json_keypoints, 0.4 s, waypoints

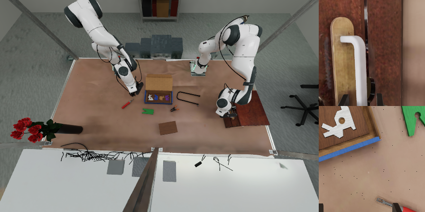R 417 -228 177, -2 1 -100, 93 -37 -2, 81. L 587 710 148, -5 65 -76, 3 -76 -65, 35. Camera 854 35 1063, -31 -2 -95, -2 100 -1
{"right": {"points": [419.6, -229.0, 297.0, 370.6, -209.4, 178.0, 464.1, -246.9, 176.0]}, "left": {"points": [593.0, 632.4, 239.1, 587.8, 689.4, 130.1, 586.2, 731.0, 165.8]}}

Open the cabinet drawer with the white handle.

{"right": {"points": [428.6, -298.5, 332.0, 388.3, -268.3, 212.1, 469.2, -327.5, 211.9]}, "left": {"points": [587.8, 633.2, 237.9, 583.4, 702.3, 139.4, 582.6, 718.0, 152.5]}}
